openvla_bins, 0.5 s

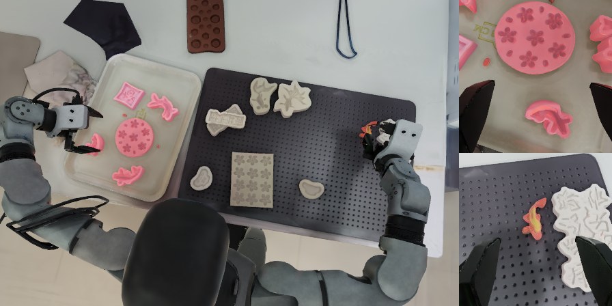R 360 -28 701, 23 -49 84, 94 33 -6, 61. L -324 -48 720, 58 19 80, 1 97 -23, 81. Camera 774, 0 -22 -98

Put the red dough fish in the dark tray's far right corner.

128 129 129 127 128 127 255 128 128 128 128 128 128 254
